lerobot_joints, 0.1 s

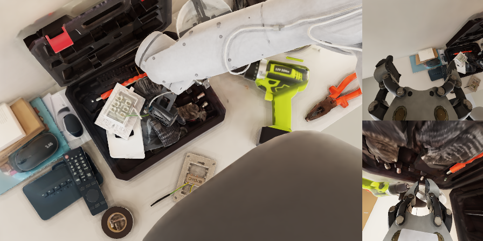R joints 7 -71 -34 -82 -29 -38 62, 435 -157 60, 10 -25 -96, 92 38 0, 15. L joints 79 -53 -112 -124 36 -5 -76, 458 350 343, 79 -21 -58, -25 -97 1, 121. Camera 193 18 1012, 16 -10 -98, -54 -84 0
{"right_j1.pos": 7.3, "right_j2.pos": -71.1, "right_j3.pos": -34.3, "right_j4.pos": -82.4, "right_j5.pos": -29.3, "right_j6.pos": -37.9, "right_j7.pos": 62.0, "right_grip.pos": 13, "left_j1.pos": 79.1, "left_j2.pos": -53.0, "left_j3.pos": -112.1, "left_j4.pos": -124.5, "left_j5.pos": 36.3, "left_j6.pos": -4.8, "left_j7.pos": -76.4, "left_grip.pos": 100}

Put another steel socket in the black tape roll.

{"right_j1.pos": 6.7, "right_j2.pos": -71.5, "right_j3.pos": -34.5, "right_j4.pos": -81.7, "right_j5.pos": -29.7, "right_j6.pos": -37.7, "right_j7.pos": 61.5, "right_grip.pos": 13, "left_j1.pos": 79.1, "left_j2.pos": -53.0, "left_j3.pos": -112.1, "left_j4.pos": -124.5, "left_j5.pos": 36.3, "left_j6.pos": -4.8, "left_j7.pos": -76.4, "left_grip.pos": 100}
